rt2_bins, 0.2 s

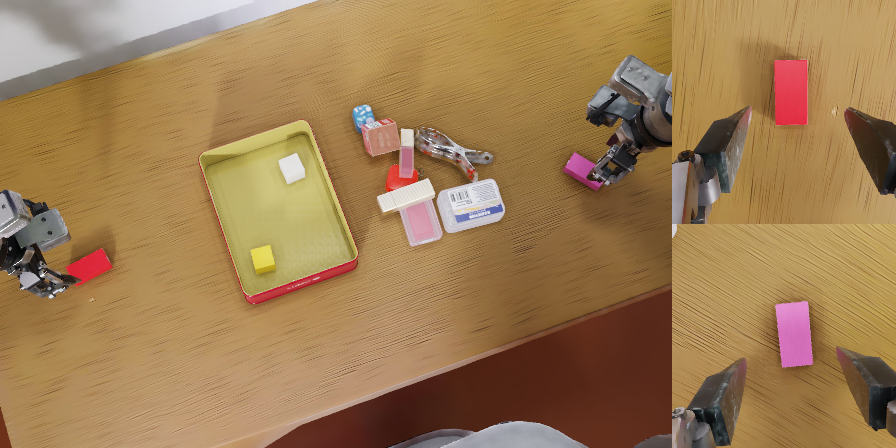R 409 -473 82, 12 9 -99, 61 -79 0, 63. L 528 303 83, 5 -31 -95, -99 -14 0, 62. Camera 110 50 1290, 27 -10 -96, -34 -94 0

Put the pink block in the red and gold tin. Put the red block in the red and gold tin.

0 128 128 123 127 129 126 70 128 128 124 128 128 128 72
